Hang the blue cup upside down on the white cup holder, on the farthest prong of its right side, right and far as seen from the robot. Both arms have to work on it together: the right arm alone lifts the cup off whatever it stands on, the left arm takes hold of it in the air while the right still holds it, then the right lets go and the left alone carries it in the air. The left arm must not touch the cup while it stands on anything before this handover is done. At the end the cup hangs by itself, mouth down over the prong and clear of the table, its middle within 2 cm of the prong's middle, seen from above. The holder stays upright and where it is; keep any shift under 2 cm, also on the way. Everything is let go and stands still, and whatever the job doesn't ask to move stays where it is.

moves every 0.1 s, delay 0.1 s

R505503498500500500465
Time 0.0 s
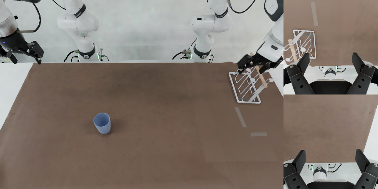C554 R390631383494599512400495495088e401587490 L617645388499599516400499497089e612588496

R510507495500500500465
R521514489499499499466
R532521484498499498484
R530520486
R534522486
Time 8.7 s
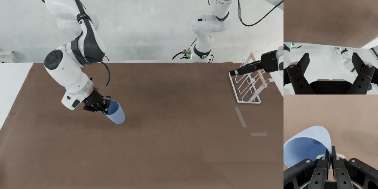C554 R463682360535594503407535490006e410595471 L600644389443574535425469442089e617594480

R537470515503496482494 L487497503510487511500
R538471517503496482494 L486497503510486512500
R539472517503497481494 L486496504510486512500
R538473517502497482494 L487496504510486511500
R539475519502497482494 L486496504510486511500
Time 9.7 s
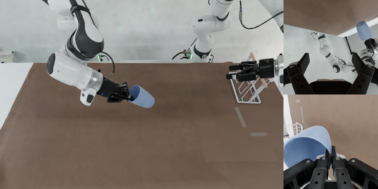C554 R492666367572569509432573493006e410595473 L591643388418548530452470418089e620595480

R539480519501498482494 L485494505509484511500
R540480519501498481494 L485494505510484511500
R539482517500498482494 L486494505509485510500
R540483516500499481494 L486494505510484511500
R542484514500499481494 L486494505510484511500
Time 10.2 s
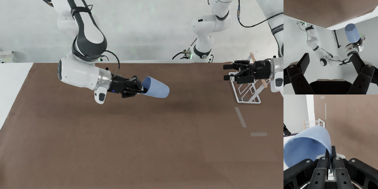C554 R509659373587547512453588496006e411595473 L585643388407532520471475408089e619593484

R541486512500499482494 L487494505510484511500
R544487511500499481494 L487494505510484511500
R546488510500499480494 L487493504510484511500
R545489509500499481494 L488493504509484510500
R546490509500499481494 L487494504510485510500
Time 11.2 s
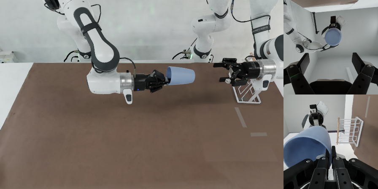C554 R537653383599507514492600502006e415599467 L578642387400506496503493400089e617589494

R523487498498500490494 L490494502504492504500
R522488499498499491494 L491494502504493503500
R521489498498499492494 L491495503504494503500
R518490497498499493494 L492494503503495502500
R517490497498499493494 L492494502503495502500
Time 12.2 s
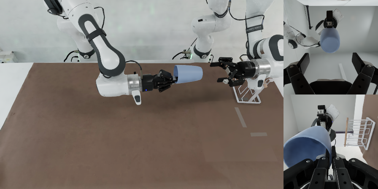C554 R545652384599497513502600503006e417601463 L576642387401500489511499401089e616588497

R509490496497500496494 L495494502501497500500
R508491496497500496494 L495494502501497500500
R508491497498500496494 L495495503
R508493497498499497494 L497496503
R506496498 L499498502
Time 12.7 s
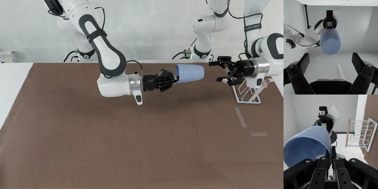C554 R546650384599495513504600502006e418602463 L574641387401500487513500401089e616587499

R503498498
hold
L501501498
R498499502 L501501498
R498499503 L501501498
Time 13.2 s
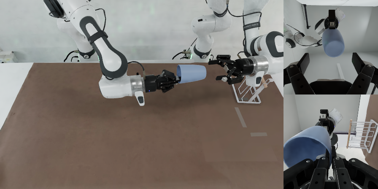C554 R548649383599494514506600501006e418603461 L574640388401500486514500401089e615587501

R498499503 L501501498
R498500502 L501501498
R498500502 L501501498
R498500502 L500501498
R498500502 L500501498
R498500501 L500501498
R498500501 L496500497
R498500501 L492499496
R498500501 L482498494
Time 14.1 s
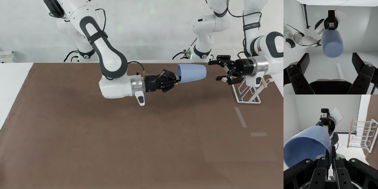C554 R548649383599493514507600501006e418603461 L574641388401500486514500401089e615587501

R498500502 L475498492500502500500
R498500502 L477499493
R499500502 L478500494
R499500502 L481500494
R499501502 L483500494
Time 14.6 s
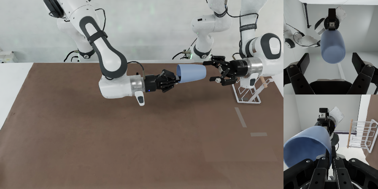C554 R548649383599493514507600501006e418603461 L567640387401499487513500401089e614587500

R499501502 L486499495
R499502502 L487499496
R499502502 L489499496
R499502502 L489499497
L489499497
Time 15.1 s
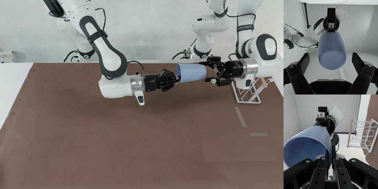C554 R548649383599493514507600501006e418603462 L562640386401499488512500401089e614587500

L490499497
L490499497
L493499497
L495499498
L497499498
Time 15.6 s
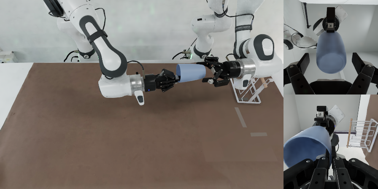C554 R547649384599494514506600501006e418603462 L559640385401499488512500401089e613587500

L497499498
L497499498500500499460
L497499498500500499460
L498499498500500499460
L500499499500500499460
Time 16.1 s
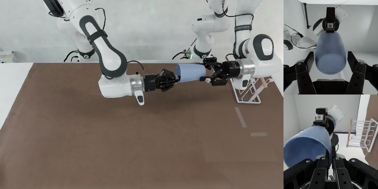C554 R547649384599494514506600501006e418603462 L558640385401499488512500401073e613587500

L501499499500500500460
L501500500500500500460
L502500500500500500460
hold
hold
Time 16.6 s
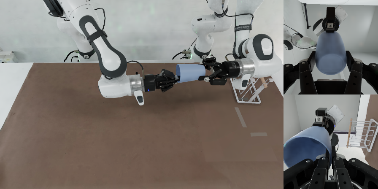C554 R547649384599494514506600501006e418603462 L558640385401500488512500401065e613587500

hold
hold
hold
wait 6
R501501500500500500538
R501501500500500500538
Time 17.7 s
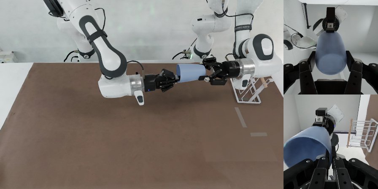C554 R547649384599494514506600501006e418603462 L558640385401500488512500401065e613587500

R501501500500500500538
R499501498500501500524 L498500501
R497501496500501500510 L495500502
R497501495 L494500502
R497501495 L495500502
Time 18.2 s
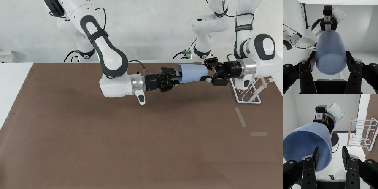C554 R548649385599494515506600501044e418603462 L560640384401500487513500401065e613587500

R497501496 L495500502
R498500497 L496501502
R499500498 L498501501
hold
hold
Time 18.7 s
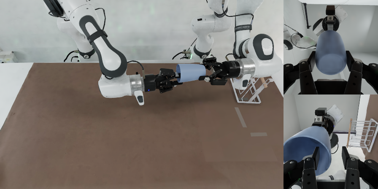C554 R547649384599494514506600501044e418603462 L558640385401500488512500401065e613587500

R496500500 L508501501
R491500499 L514501501500500498490
R478500498 L527501504500500493490
R466499497 L538502506500501488490
R455497499 L544500509501501482490
R448496501 L547498511502501479490
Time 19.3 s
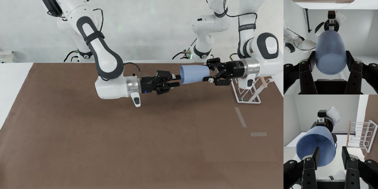C554 R542650381599494513506600502044e416602462 L564642385401507489511499401065e614587500

R456495504 L537495511502500482490
R461495506 L537495513502500480490
R466496508 L539498515502500478490
R473496509 L544501516502500474490
R477496509 L549500515502499473490
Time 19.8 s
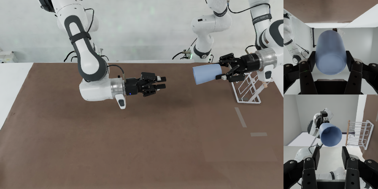C554 R527650378599494512506600501044e412600464 L579643389406533493507498400065e615586504

R485496509 L550500516501498472490
R492496509 L549501516501498472490
R496496509 L548502517501498472490
R497496509 L548502518501499472490
R497495509 L547503518501499472490
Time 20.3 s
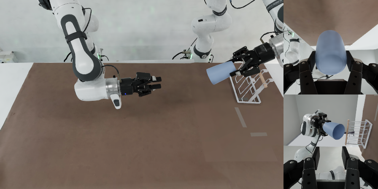C554 R523650378599494512506600501044e410599466 L597645394423564496503498400065e614586510

R497495508 L547503518501499472490
R497496507 L546504518500499472490
R497497504 L546504518500499472490
R498499502 L546505519500499472490
L546505520500499471490
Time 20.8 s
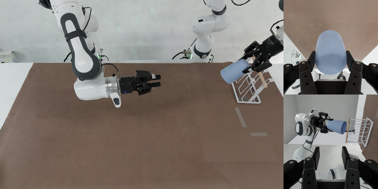C554 R523649380599494514506600501044e410598467 L614648400450586499500499400065e613585514

L546505521500499471490
L545505522500499471490
L544507522500499473490
L540508522499499476490
L531508520499499481490
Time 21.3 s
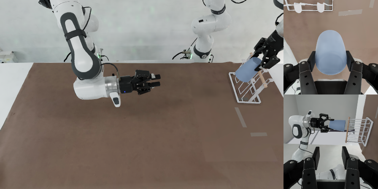C554 R522649381599494514506600501044e410598467 L632649405483598502497501400065e610585518

L526507518499498487490
L522506517499498490490
L521506516498498492490
L519505515498498494490
L516504514498499495490
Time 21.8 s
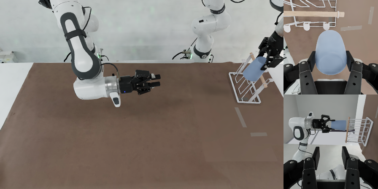C554 R522649381599494514506600501044e410598467 L640651408496600502498502400065e609585521

L513503513499499495490
L512503513499500496490
L512503513499500496490
L513503513498500497490
L513503512498501497490
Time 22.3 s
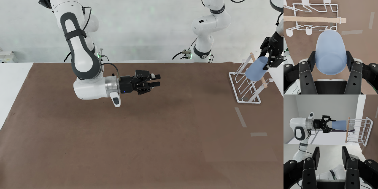C554 R522649381599494514506600501044e410598467 L643652409498600502499502400065e608586522

L510502512498501497490
L508501511
L506501511
L505501511
L505501510
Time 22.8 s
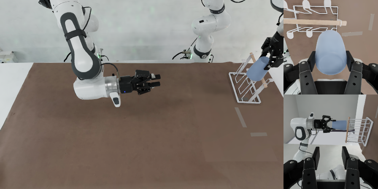C554 R522649381599494514506600501044e410598467 L645653410499600502499502400065e608586522

L504500510
L502500507
L501500504
hold
hold
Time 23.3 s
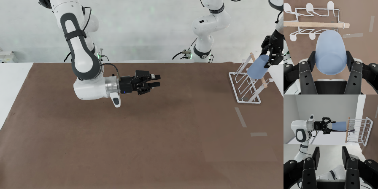C554 R522649381599494514506600501044e410598467 L646653413501600500498500400065e607586526

L500501497
L500500497
L501500497
L501500497
L501500497
L501500497
L501500497
L501500497
L501499497
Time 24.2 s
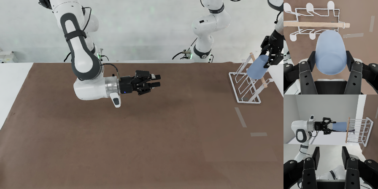C554 R523649380599494514506600501044e410598467 L646653413501600500498500400065e606586526

L500499498
L500499499
hold
hold
hold
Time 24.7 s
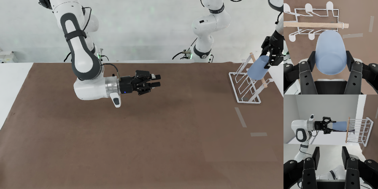C554 R523649380599494514506600501044e410598467 L647653412501600500498500400065e607586525

hold
L499506501
L499512502
L499527502500500501490
L498540502
L499550501
L499554502
L500552503
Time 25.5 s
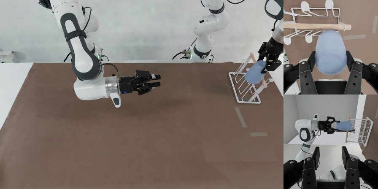C554 R523649380599494514506600501044e410598467 L647663412501600501498501400065e607586524

L501549503
L502544503
L503540503
L504534503
L505530503
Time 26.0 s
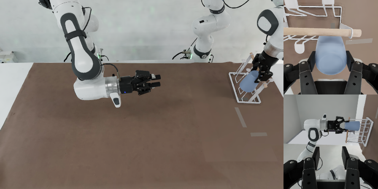C554 R523649380599494514506600501044e410598467 L648679411501600501498501400065e608586521

L506525503
L506521503
L505517503
L504513503
L503509503
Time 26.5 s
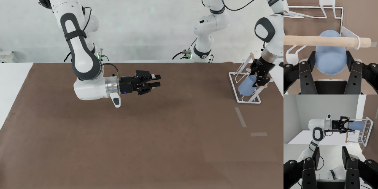C554 R523649380599494514506600501044e410598467 L649687411501600501498501400065e609585519

L502506503
L502505503499500501517
L502504503499500501517
L501504503499500501517
L499502502499500501515
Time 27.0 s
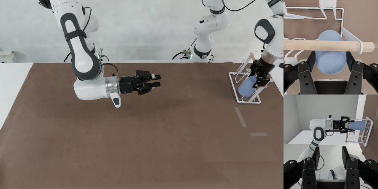C554 R523649380599494514506600501044e410598467 L651688412501600501499501400074e609585518

L497501501
L496500501
L496499500
L496498500
L496498500
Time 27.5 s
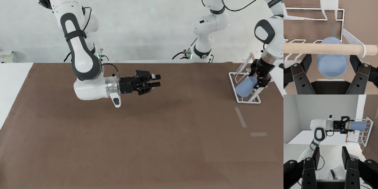C554 R523649380599494514506600501044e410598467 L651689412501600501498501400082e609585518

L496498500
L497498500
L498492501
L499487501
L498471502
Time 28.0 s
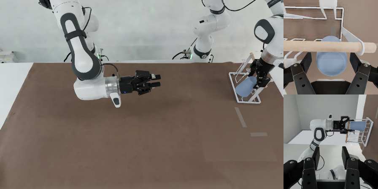C554 R523649380599494514506600501044e410598467 L650689412500600500498500400082e609585518

L496458502
L492442501
L489433501
L489442500
L490455500
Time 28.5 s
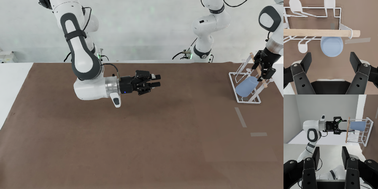C554 R523649380599494514506600501044e410598467 L648672412500600499498499400082e607586524

L494475499
L496490498
L498498498503498500500
L498500498503498500500
L498500498503498500500
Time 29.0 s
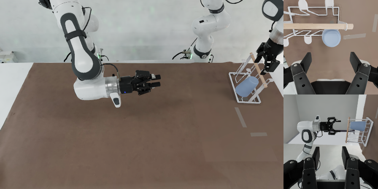C554 R523649380599494514506600501044e410598467 L647664413500600498497498400082e607586527

L499500498503498500500
L499500497502498499500
L500500496
L502501496
L503501498
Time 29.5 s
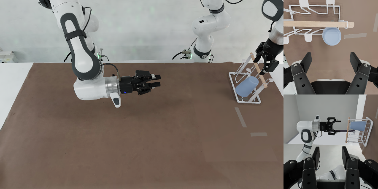C554 R523649380599494514506600501044e410598467 L645663413500600499498499400082e607586526

L504501500
L504500501
L504499502
L504499502
L503499502
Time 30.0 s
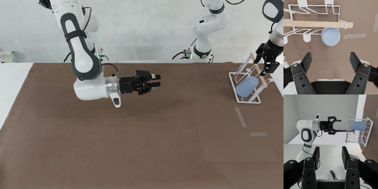C554 R523649380599494514506600501044e410598467 L645664412500600500498500400082e607586525

L502500502
L501500502
L501500502
hold
hold
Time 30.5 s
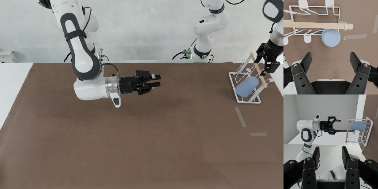C554 R523649380599494514506600501044e410598467 L646664412500600500499500400082e607586525

hold
hold
hold
hold
hold
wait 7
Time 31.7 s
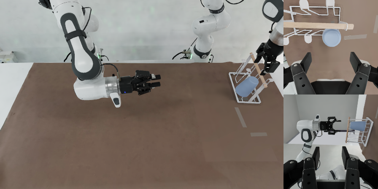C554 R523649380599494514506600501044e410598467 L646664412500600500499500400082e607586525

done
